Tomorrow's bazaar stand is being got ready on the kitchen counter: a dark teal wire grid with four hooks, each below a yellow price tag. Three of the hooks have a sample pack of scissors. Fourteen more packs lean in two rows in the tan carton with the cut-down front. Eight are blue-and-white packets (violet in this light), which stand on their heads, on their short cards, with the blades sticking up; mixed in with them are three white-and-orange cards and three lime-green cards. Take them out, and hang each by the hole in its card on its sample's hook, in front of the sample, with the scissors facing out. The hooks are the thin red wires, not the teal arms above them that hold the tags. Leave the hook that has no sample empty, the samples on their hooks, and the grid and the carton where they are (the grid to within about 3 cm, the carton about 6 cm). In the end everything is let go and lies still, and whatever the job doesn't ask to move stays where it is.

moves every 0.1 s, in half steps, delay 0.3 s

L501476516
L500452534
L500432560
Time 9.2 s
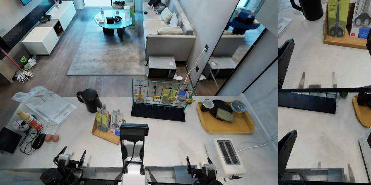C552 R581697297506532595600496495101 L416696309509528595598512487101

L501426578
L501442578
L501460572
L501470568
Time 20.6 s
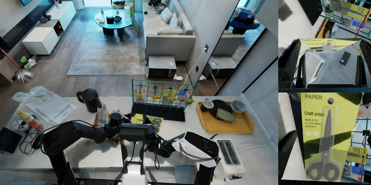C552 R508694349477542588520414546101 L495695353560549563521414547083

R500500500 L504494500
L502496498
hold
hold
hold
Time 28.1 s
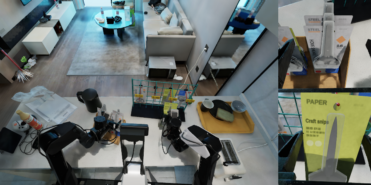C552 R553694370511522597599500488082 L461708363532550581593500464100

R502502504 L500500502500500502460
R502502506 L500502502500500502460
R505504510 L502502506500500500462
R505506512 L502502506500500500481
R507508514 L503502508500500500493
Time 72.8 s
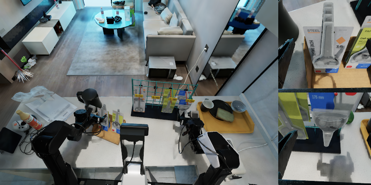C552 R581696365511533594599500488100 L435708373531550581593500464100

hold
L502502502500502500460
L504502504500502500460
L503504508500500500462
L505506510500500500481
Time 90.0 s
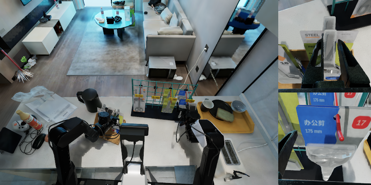C552 R583697384511518598599500488101 L465712372532550581593500463019

R492494446 L490452467
R486492437499502508500 L487432459
R476492439499504516500 L487420463
R472494444499504518500 L487426463
R467498460498504524500 L491428460501496490490
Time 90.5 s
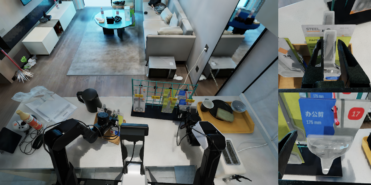C552 R582696376512519597599503487101 L463707367532551580593500463019

R466500474496506530500 L497426458499490480490
R473500488497502520500 L500444470499494484490
R471496490497504522500 L511472483497492480490
R467498488496508532500 L515492489492484472490
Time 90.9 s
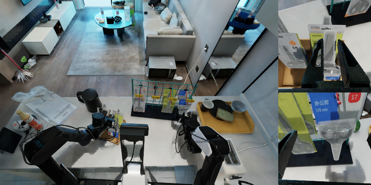C552 R577696368513522597596521482101 L460695359531551580594494467019

R459494487498506536500 L523502488492484468490
R459492487498506536500 L524504492492484468490
R459496487496508534500 L524508492490484469490
R459494489498508534500 L524504494492484468490
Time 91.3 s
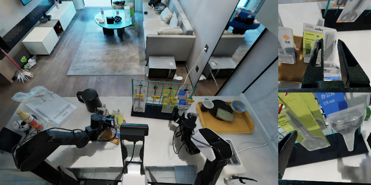C552 R571696366513527596588541477101 L463690357532548581594474478019

R459494487498506536500 L524504496492484468490
R459494487498506536500 L524506496492484468490
R457494485498508536500 L528504502492484468490
R455494485496508534500 L530504506492484466490
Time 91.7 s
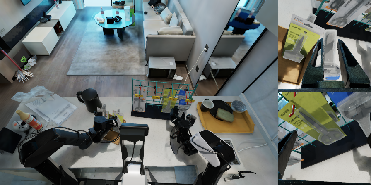C552 R564696363511532594572562470101 L467692356533546582587451493019

R453494485496506534500 L533504508492484466490
R453492485498506536500 L533504510492482466490
R453494483498506536500 L533504510492484468490
R451496483498506536500 L533502510492484468490
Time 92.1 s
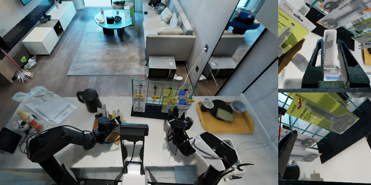C552 R556695360509537593551578464101 L472694357533544583573432507019

R453496483496506532500 L533502510492482466490
R455500485496506530500 L535502510492482466490
R459498487498506528500 L535504508492484466490
R463498488498504524500 L533504508492484466490
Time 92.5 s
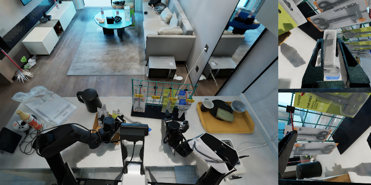C552 R547695357504540592526588460101 L477695359532543585553418522019

R469500490497502518500 L533502510492484466490
R475500492499502516500 L533502510492484468490
R480500493499502512500 L535502510492482468490
R484502495499502508500 L537502510492482466490
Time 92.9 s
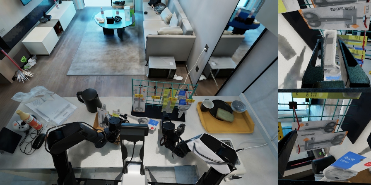C552 R541694354500541591507591459101 L483697361531542585528410533019

R490504507 L538500505494488474490
R497508516 L536500502495492482490
R499508514 L524496500497496490490
R501510516 L518494499
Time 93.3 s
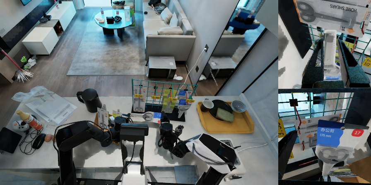C552 R538694354499541591500591459101 L489698363529541587505409541019

R499510518 L514494497
R499510520 L516494497
R501504512 L512496497
R501504512 L510496497
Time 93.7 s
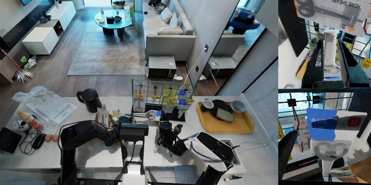C552 R537696357499542591500591458101 L493698363529541587500409542019

R499504514 L510494497
R499506514 L510494497
R499506512 L506496498
R501504512 L504496498
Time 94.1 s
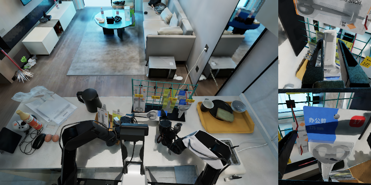C552 R537697359499542591500591458101 L495698363529541586501410543019

R501504508 L504494498
R500502504 L502494498
L502494498
L502496500
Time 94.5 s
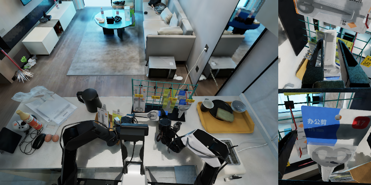C552 R538697361499542591500591458101 L495698363529541586501410543019

hold
R498500502500500500460
R500500502500500500460
R500500500500500500460
R500500500500500500460
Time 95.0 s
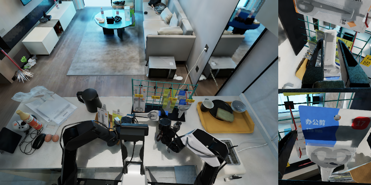C552 R537698361499542591500591458086 L496698363530541586500410543019

R500500500500500500460
R500500500500500500460
hold
hold
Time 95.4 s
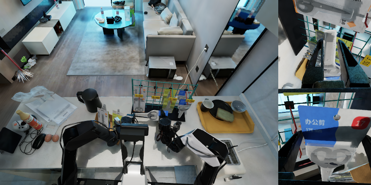C552 R537698361499542591500591458084 L496698363529541586500409543019

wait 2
L498498498500500500540
L496498496500500500540
R508498499501498492490 L479494483502502502540
R516496501501496484490 L460490473502502506540
R524494502503496478490 L446496478505508518539
R528492502504494472490 L443504490510514529525
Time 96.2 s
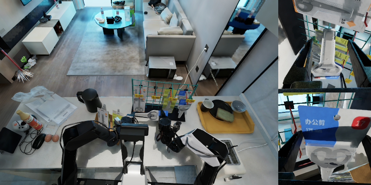C552 R538698361499542591503591458084 L495697362530540587500409542061

R530492502504492470490 L446516500510514531508
R530492502504492470490 L450520505508512532500
R530490504504494472490 L454520507508514532500
R530492504504494472490 L456518507510514531500
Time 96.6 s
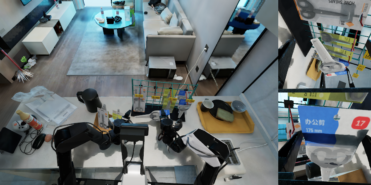C552 R542697362503540591525588460084 L486697359531539587519408535100

R530492502504494470490 L454518507510512531500
R530492502504494470490 L454520505508514532500
R528492502504492470490 L454518505510514531500
R530492502504492472490 L452516507510512531500
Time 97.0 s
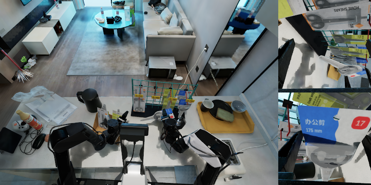C552 R548696363507538592547580464084 L479700360532540586543413524100

R532490502504494472490 L454520507508512532500
R532490504504494470490 L454518507510512531500
R532490504504494470490 L452518505510514531500
R534492502504494470490 L452520505508514532500
